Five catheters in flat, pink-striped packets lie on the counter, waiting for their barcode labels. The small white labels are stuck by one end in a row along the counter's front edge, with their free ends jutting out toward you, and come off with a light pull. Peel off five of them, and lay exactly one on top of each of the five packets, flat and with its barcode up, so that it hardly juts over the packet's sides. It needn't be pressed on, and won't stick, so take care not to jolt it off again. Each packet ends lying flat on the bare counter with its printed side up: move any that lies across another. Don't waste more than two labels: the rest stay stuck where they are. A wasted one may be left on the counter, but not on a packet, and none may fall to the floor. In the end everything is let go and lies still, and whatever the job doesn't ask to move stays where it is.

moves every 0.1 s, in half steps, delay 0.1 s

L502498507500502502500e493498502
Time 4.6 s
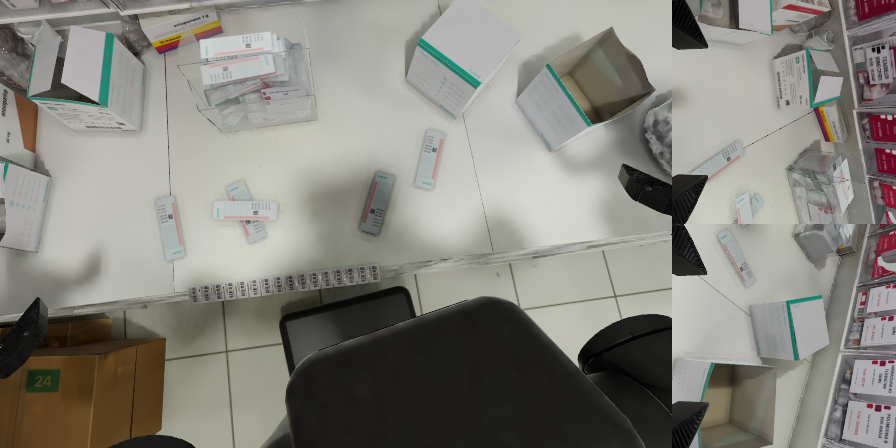C579 R605621303453558567581499558103e615633202 L390621252510559580599505484104e426632158

L508494525498508508500e476494513
L517490549494516515500e454488528
L528484573492524523500e432480541
L541478586491532531500e417468552
L546476589489534538500e412456559
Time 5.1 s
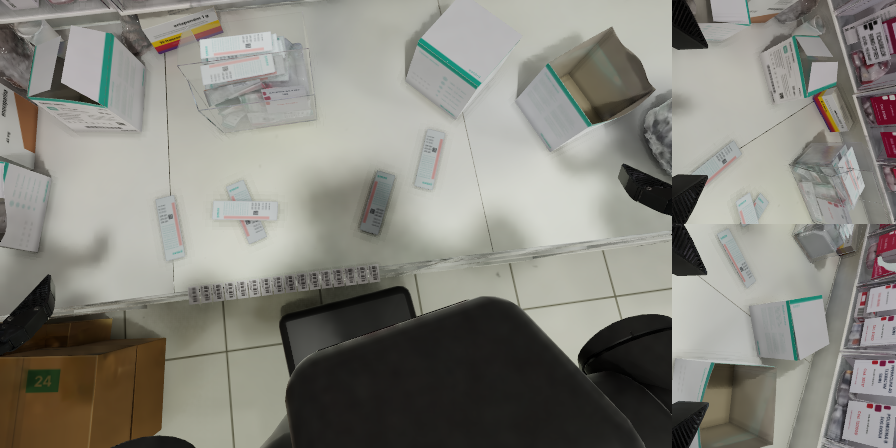C579 R605621303453558567581499558103e615633202 L394620263512564576595515473104e417629163

L551478586488536542500e411444563
L551482578487534546500e415432564
L546484567486532550500e421422563
L541488553484528550500e428416559
L529492540484524548500e440414551
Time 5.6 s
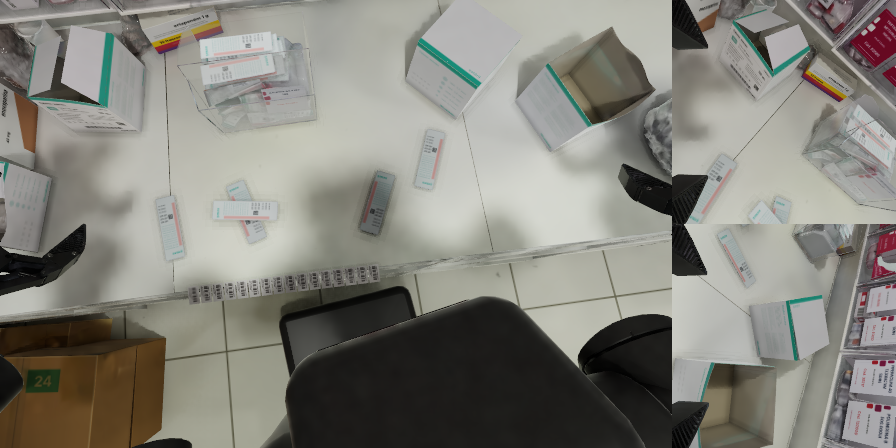C579 R605621303453558567581499558103e615633202 L404616281504575565572543446104e398615177

L520496529487520544500e455420541
L510498519489516538500e468432529
L506498510491512529500e478446522
L503498505496508517500e487466511
L501498502498504508500e495484505
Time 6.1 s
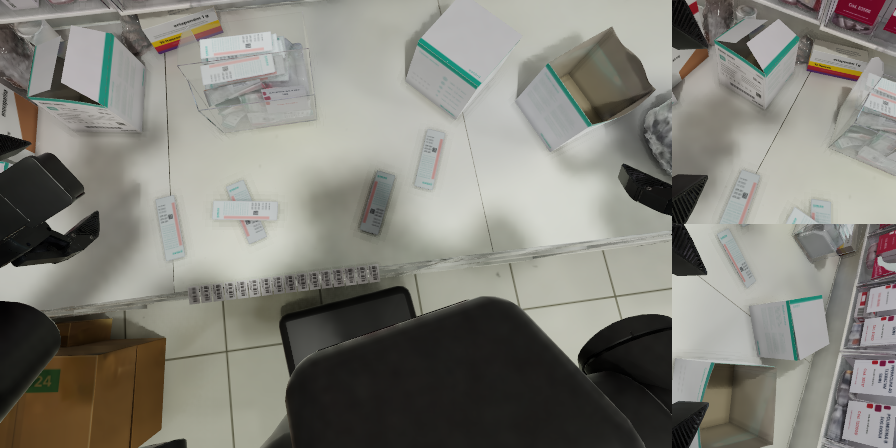C579 R605621303453558567581499558103e615633202 L408615287487580559548557433104e388599185

hold
hold
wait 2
L500500500e500498502
L504506501499500498500e499500504
L510516502497500495500e500506508
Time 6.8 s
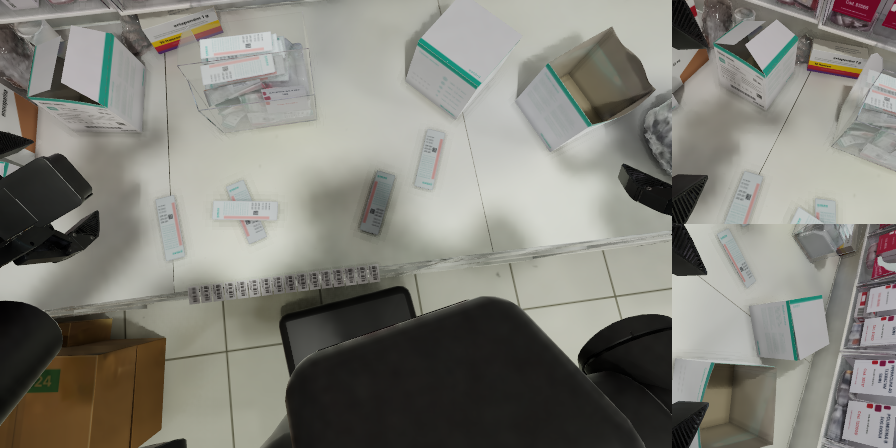C579 R605621303453558567581499558103e615633202 L408615287487580558546557432104e388597186

L515522506496502493500e501512513
L521528507492504490500e504518515
L529534507490506489500e505522522
L536538511491508487500e506524524
L546540513491510486500e506526528
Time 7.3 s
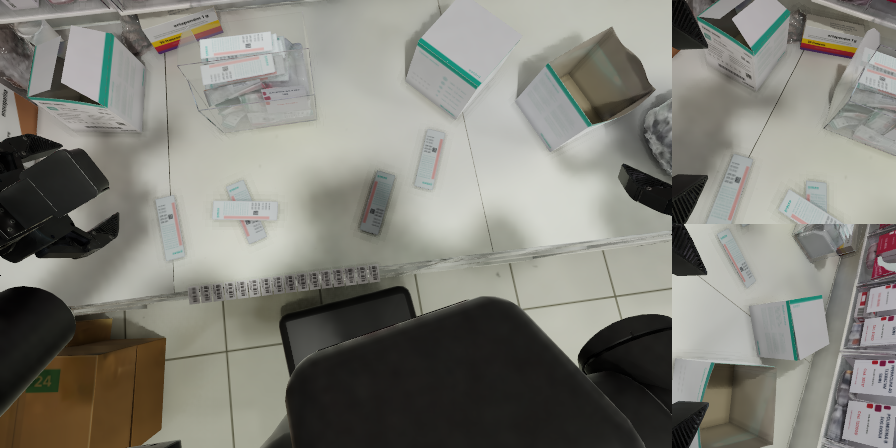C579 R605621303453558567581499558103e615633202 L413623288494585552547549427104e388600190

L552542515489510487500e508526535
L560542515487514487500e508524543
L566540516487516487500e507522547
L570538515488518491500e508518551
L577538512485520492500e509514558
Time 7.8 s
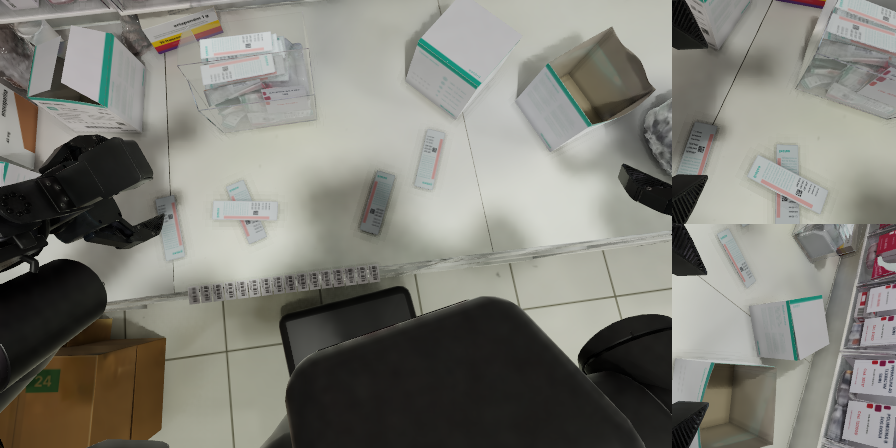C579 R605621303453558567581499558103e615633202 L427635290509591541543534417104e390606199

L578536511485522494500e510510562
L574532510484522496500e512504562
L571532505484522500500e512500562
L567528504485524503500e512494562
L560526500486524507500e512488561
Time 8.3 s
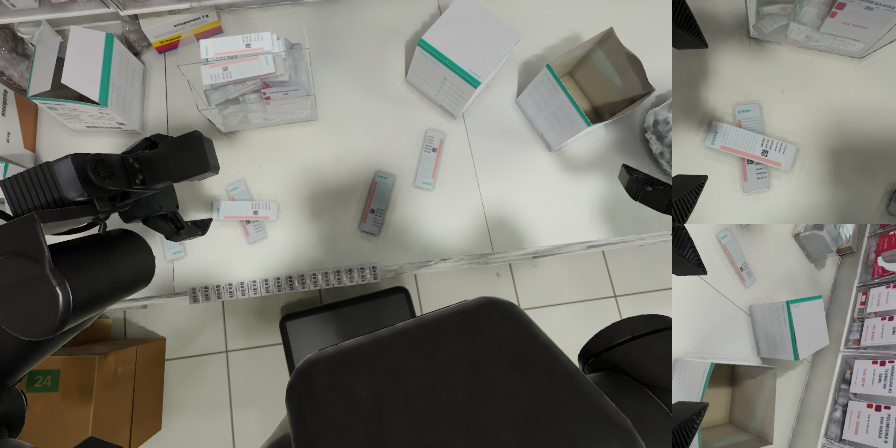C579 R605621303453558567581499558103e615633202 L445645291518595524528519406104e392607213

L550526496487522509500e511482558
L540524495487520511500e511478556
L530522495487518513500e510474552
L520518495488518514500e509474547
L514516493490516514500e509474539
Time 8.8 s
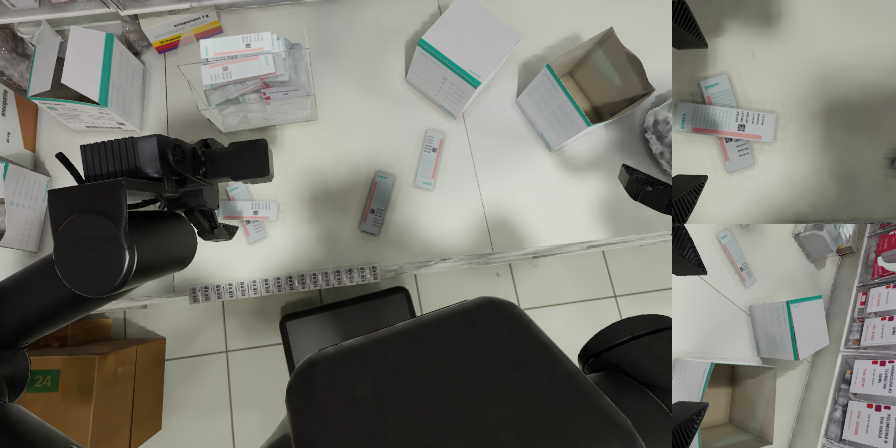C579 R605621303453558567581499558103e615633202 L454653289512599509510507401104e395603226

L506514493490512514500e508474535
L503512497493510513500e507476531
L499508498495508511500e507480522
L499506498496506507500e504486515
L500502500497504503500e503490511
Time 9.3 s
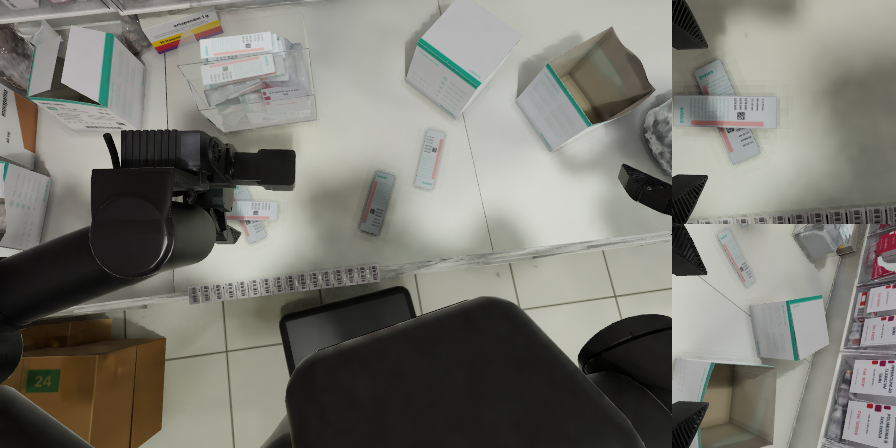C579 R605621303453558567581499558103e615633202 L455656287501600501500501400104e396598233

Le502496507
hold
hold
hold
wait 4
L500512500502500500460
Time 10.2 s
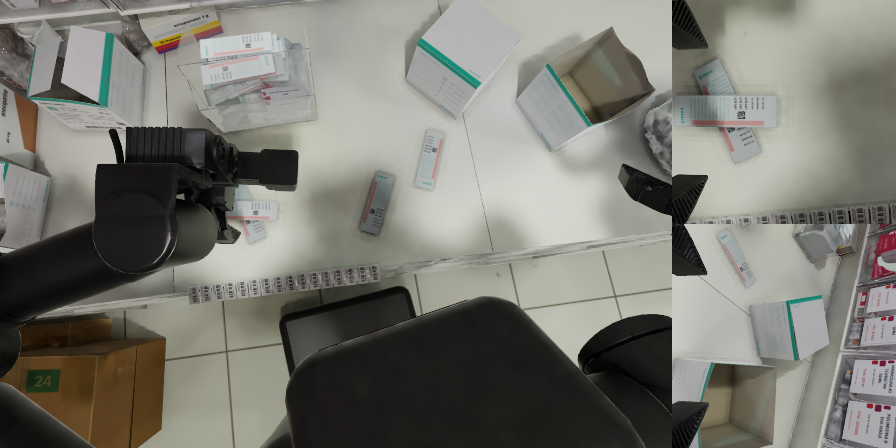C579 R605621303453558567581499558103e615633202 L455657287500600500499500400104e397597234

L502524500502500500460
L501534494498500500460
L501534496498500500475e499492504
L501532496498500500491e499486506
L495522503
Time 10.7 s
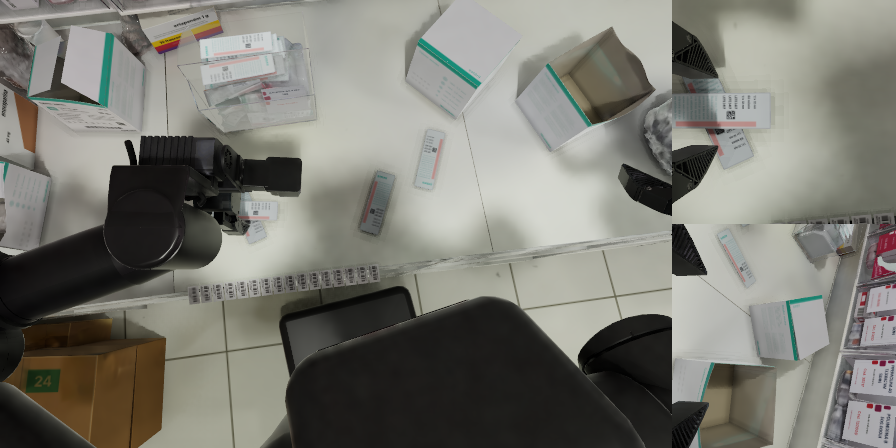C579 R605621303453558567581499558103e615633202 L456663287501600500498500400061e397598234

L496524501
L497522497
L499516496498500500493
L499512498500500500493e499492504
L500508498500500500472e499490504
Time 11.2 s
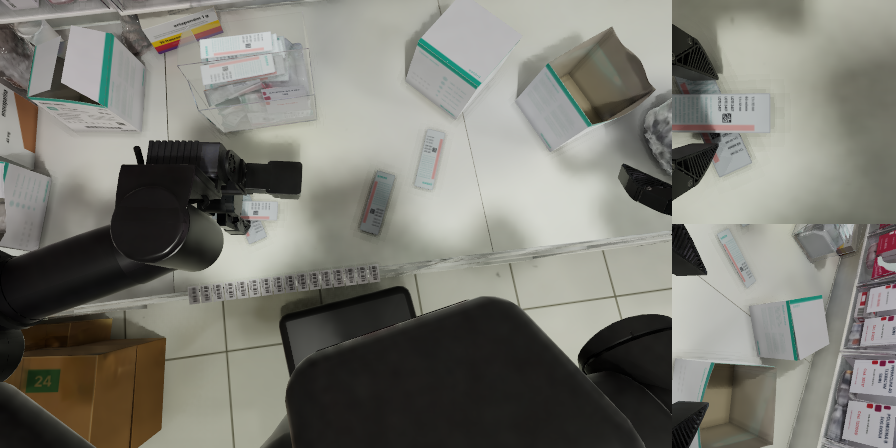C579 R605621303453558567581499558103e615633202 L456667287501600500498500400057e397598234

L496500499500498502475
L498498501500498500482
L500500500500500500493
L498500500500500500495
L498500500500500500495
L498500500500500500495
L498488500500500500505
L500476500
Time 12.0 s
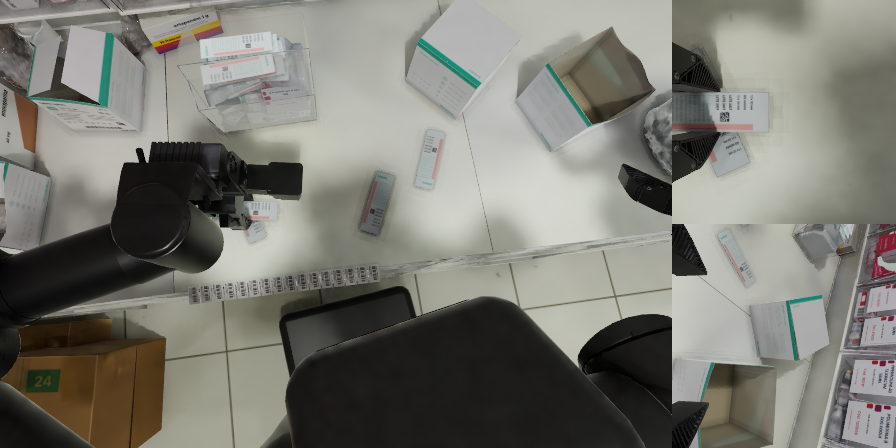C579 R605621303453558567581499558103e615633202 L455668287500600500499500400036e396596233

L481466491502516500500
L463462483502532500500
L464476487502520500500
L482490500e489480485
Le498488501
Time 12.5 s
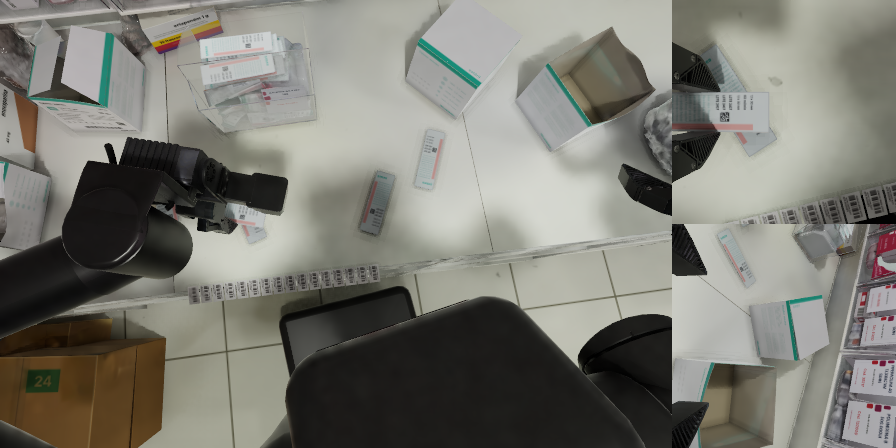C579 R605621303453558567581499558103e615633202 L451662284500600500484501401036e392592227

L498496501
hold
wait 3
L493500496500516502500
L487502493500532502500
L481502493500536500500
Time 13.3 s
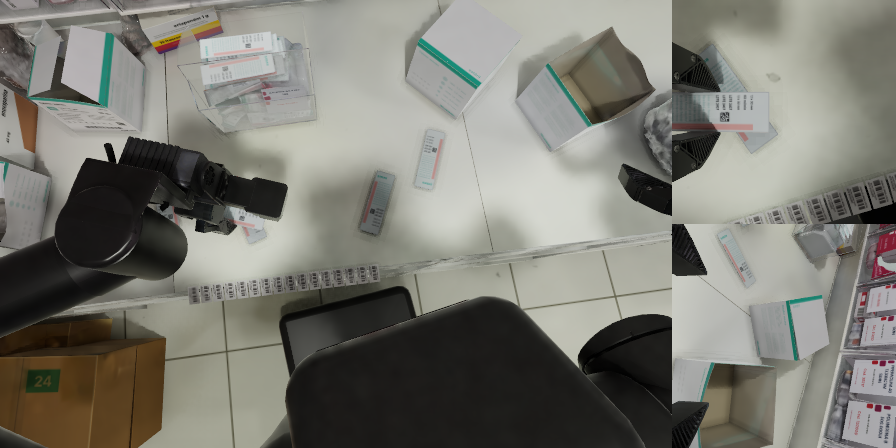C579 R605621303453558567581499558103e615633202 L451661284500600501476501403036e391590226

L479502493500536500500
L479502493500536502500
L479502495500536502500
L481502495500536500500
L481502495500536500500
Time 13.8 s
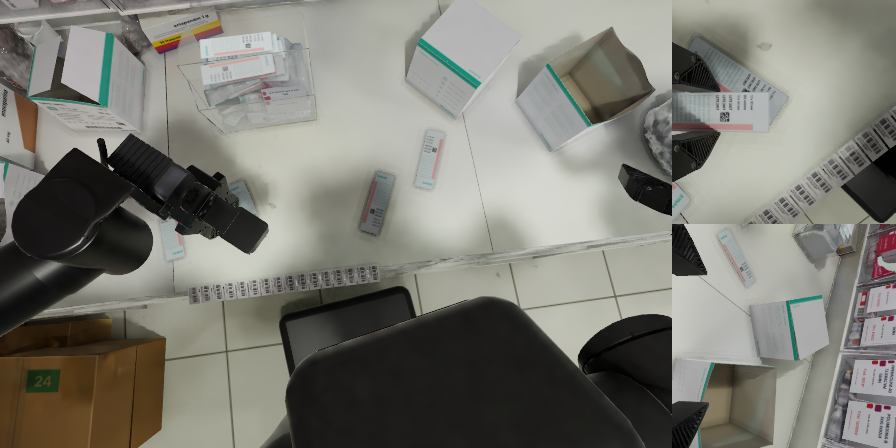C579 R605621303453558567581499558103e615633202 L447662281500600500444500417036e388587219

L481502493500536500500
L481502495500536500500
L481502495500538502500
L481502495500538502500
L483502494500538500500
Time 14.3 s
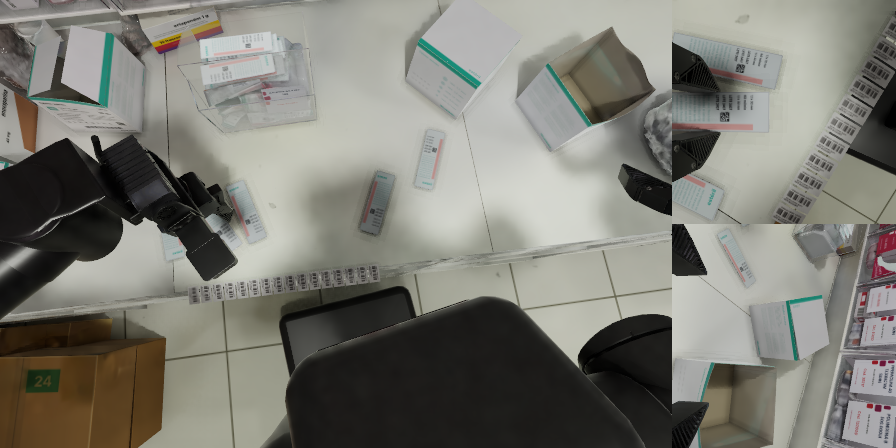C579 R605621303453558567581499558103e615633202 L443663279500600500419500442036e387586216

L483502496500536500500
L484512496500526500500
L488522497502518500500
L493528494500516500500
L498530493498510500500
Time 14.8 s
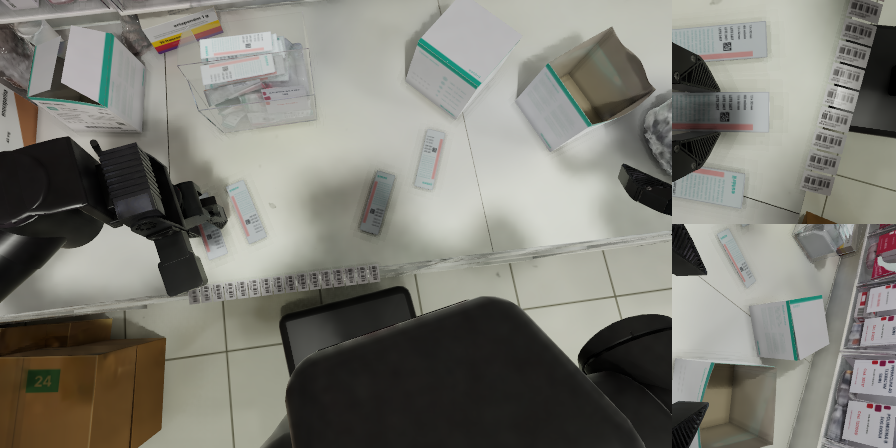C579 R605621303453558567581499558103e615633202 L439664278500600501407500463036e387585216

L500528498
L503520497
L503512497
L503506497498500500516
L502504499498500500516
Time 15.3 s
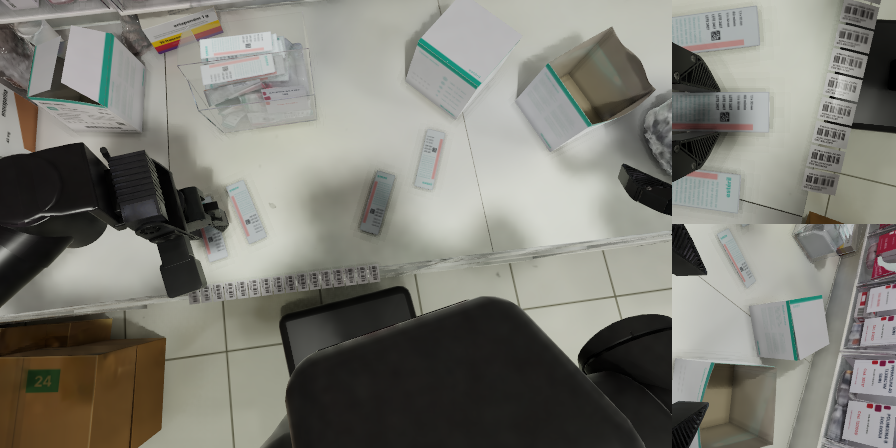C579 R605621303453558567581499558103e615633202 L439669278500600501406500466037e387587217

L502504499500500500513
L502504499500502500506
L503502497
hold
hold
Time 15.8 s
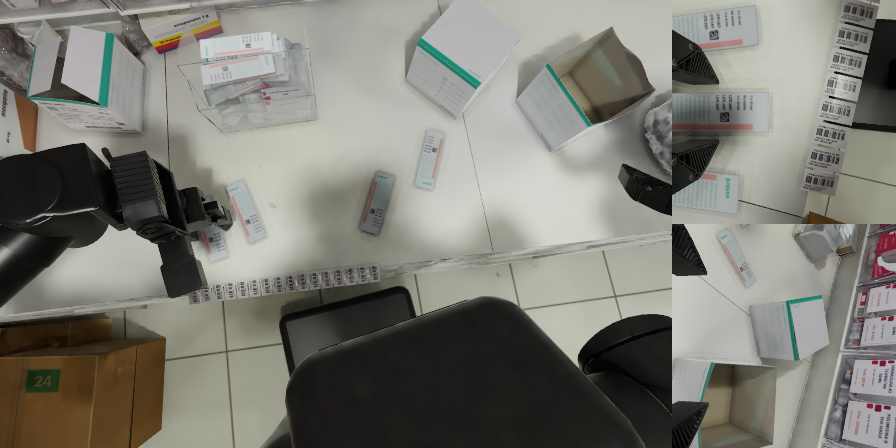C579 R605621303453558567581499558103e615633202 L439670278500600500406500467051e387587217

hold
L502482500
L500460500
L499426506511512507460
L496404509519524515460
L498434508514518510468
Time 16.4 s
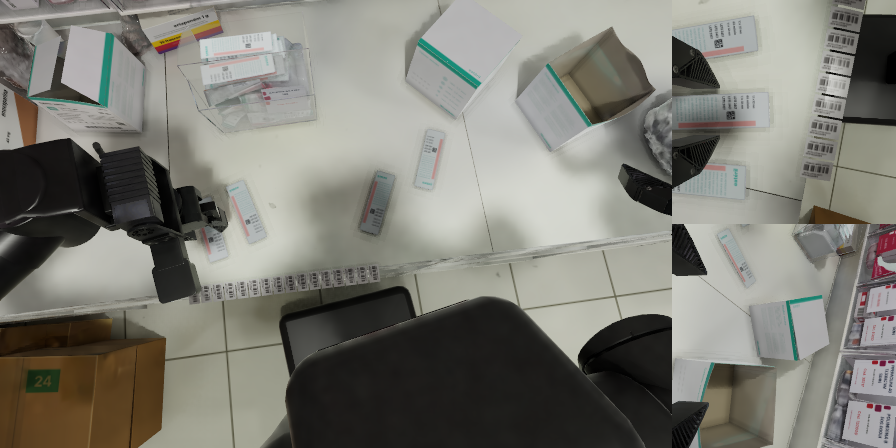C579 R605621303453558567581499558103e615633202 L439661277496600503404497472034e387585216

L498474508508506502487
L495494503
L497496503
L497496503
L497496503
L498496501
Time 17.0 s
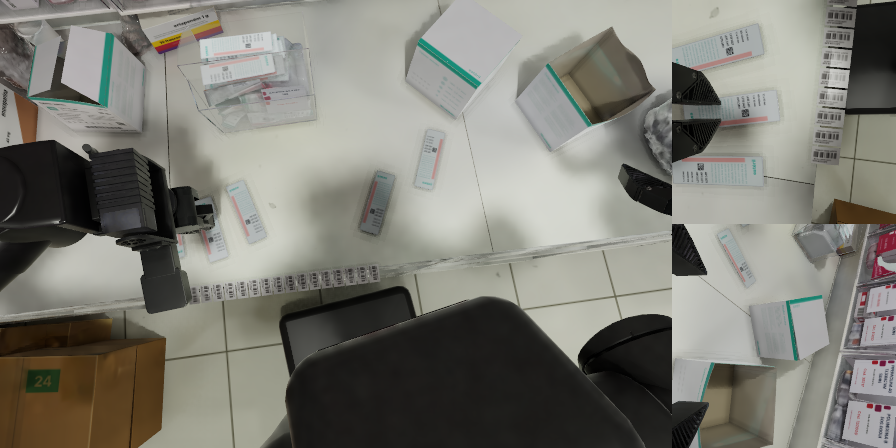C579 R605621303453558567581499558103e615633202 L439655277494600507403496478013e386582215

hold
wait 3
L502500499e501502502
L509502496497498495500e500504500
L519506490494494490500e500510498
L530508487491490486500e501516496
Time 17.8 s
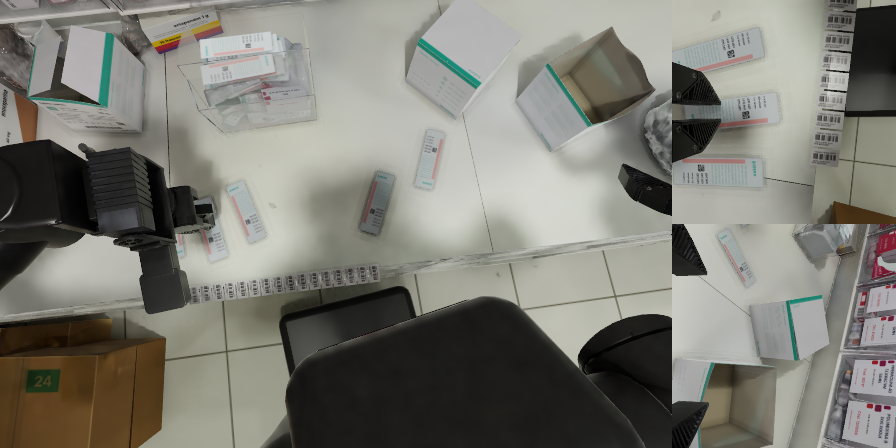C579 R605621303453558567581499558103e615633202 L440655277496600507403498477013e386583215

L538510480490488481500e500520492
L545510476489486477500e501524488
L548508472486484474500e499528485
L553506470482482471500e502530484
L553504470481478469500e501532480
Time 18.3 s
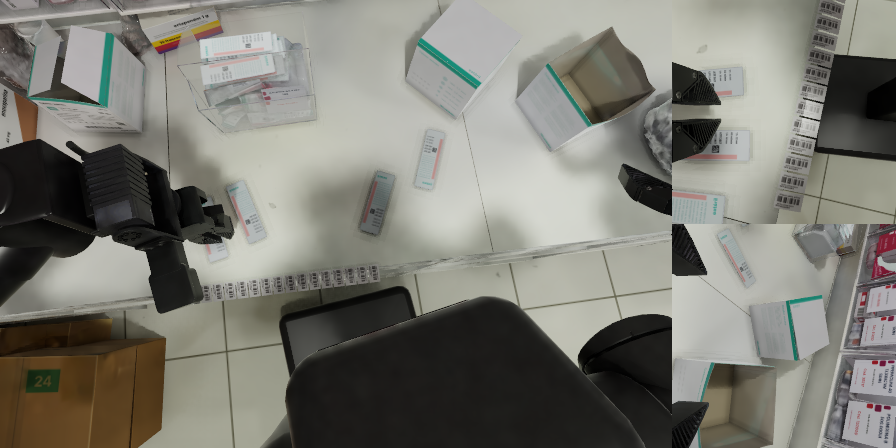C579 R605621303453558567581499558103e615633202 L451655273515599499407514465013e386588212

L553502470479474468500e502532476
L551500469477472468500e501532471
L547496468475472467500e501530469
L542492469473470467500e502528466
L537490474471468468500e503524464
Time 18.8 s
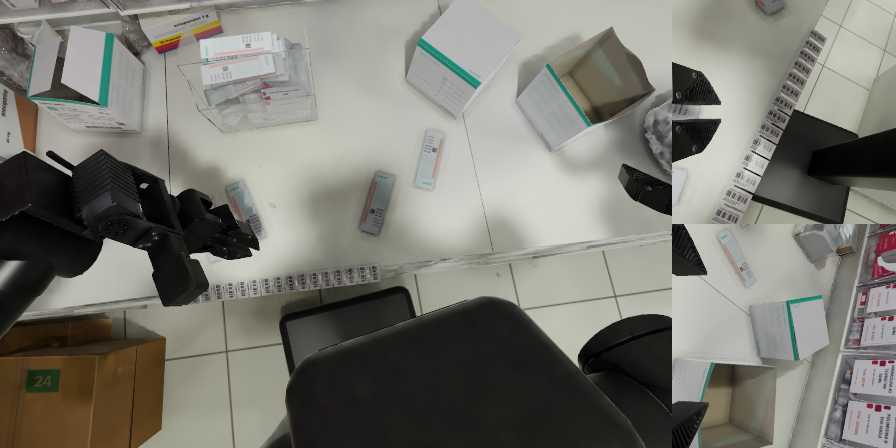C579 R605621303453558567581499558103e615633202 L463653267542590490423529444013e387594207

L531490475468468470500e503522462
L524490479470468472500e504518460
L517490481470466472500e502514457
L512490482467466474500e503508455
L506492483466468477500e502506459
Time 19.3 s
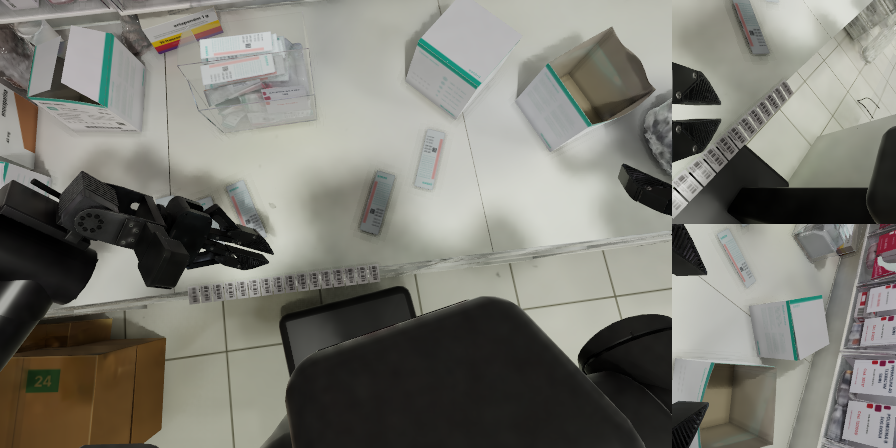C579 R605621303453558567581499558103e615633202 L470647264570570486455529415013e387599197

L501494486466468479500e503502462
L499496487468470480500e501498461
L495498486467472482500e503494464
L493500488467472484500e502492467
L491502487468474486500e501488469
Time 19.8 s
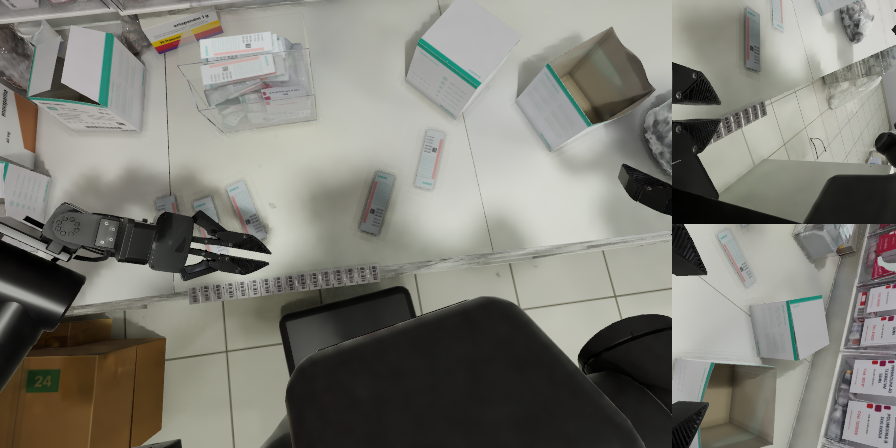C579 R605621303453558567581499558103e615633202 L470643262585552491484509402013e388598188

L491504486470478489500e500488473
L493506488472480489500e501488478
L493504488476482490500e500488482
L493506488477486492500e500488484
L495506488479488495500e499488487
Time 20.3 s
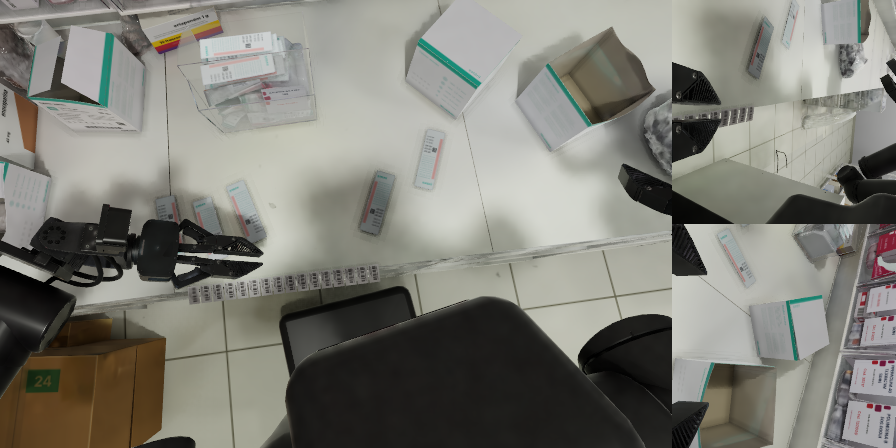C579 R605621303453558567581499558103e615633202 L468643261591542497502488401013e388595182

L496506493483490496500e500490490
L496504491486492497500e500492492
L498504493488494497500e500494492
L499504494492496498500e501496496
L501504496e500498498
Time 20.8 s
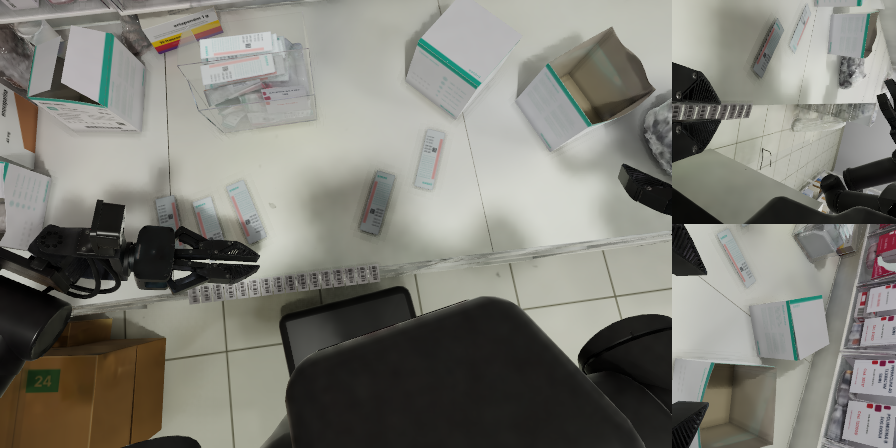C579 R605621303453558567581499558103e615633202 L467643260592539499509476403013e388593180

L501502496
hold
hold
hold
L500500498499498498500e500500498
L504498499494494492500e502504492
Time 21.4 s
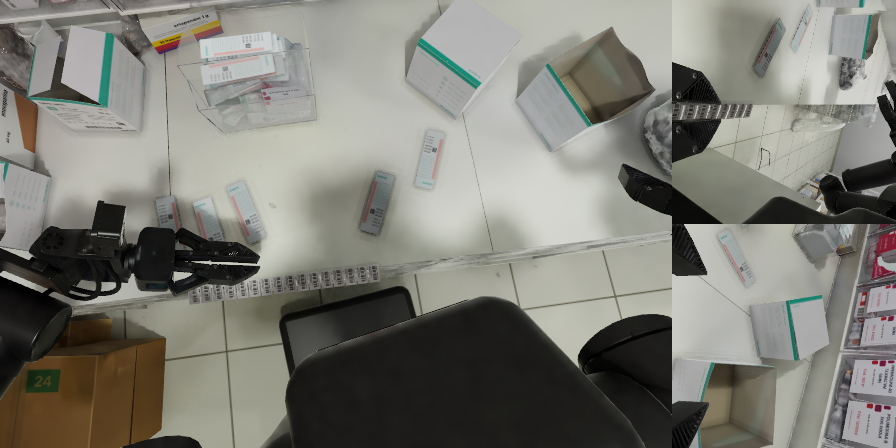C579 R605621303453558567581499558103e615633202 L467643260592538499509475404013e388593180

L507496498487488485500e506508485
L507496496481480477500e510512476
L506498493474472471500e513512464
L500502492467468467500e517510457
L492506492461464466500e519506449
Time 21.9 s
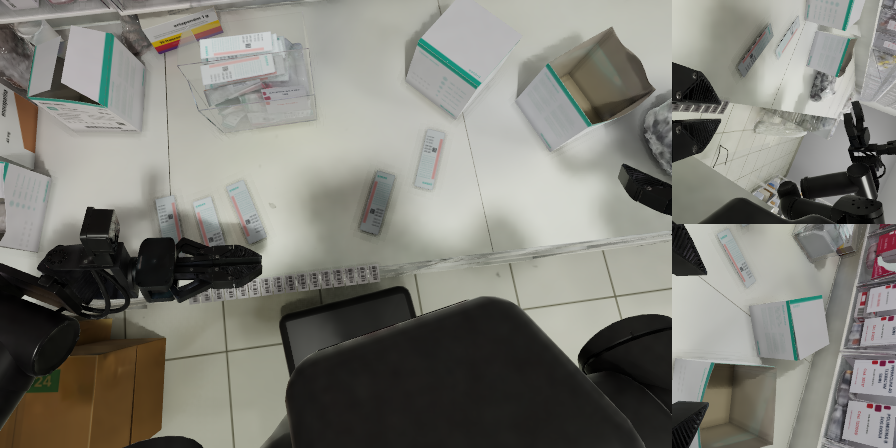C579 R605621303453558567581499558103e615633202 L469641259597521509518458411013e390595174

L479510493457458465500e522498442
L465516490453454466500e526490436
L452528484448452467500e528480435
L441534480448452469500e528468435
L430542473447450471500e527458439
